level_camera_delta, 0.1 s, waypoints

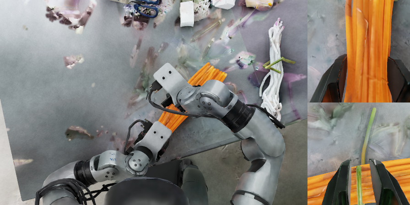R 49 790 157, -23 92 31, 76 -3 65, 20. L 14 831 53, 39 74 54, 80 2 -60, 42. Camera 853, 0 99 16, 100 0 0

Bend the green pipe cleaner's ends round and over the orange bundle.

R487499535505522506510 L502500498497502500458
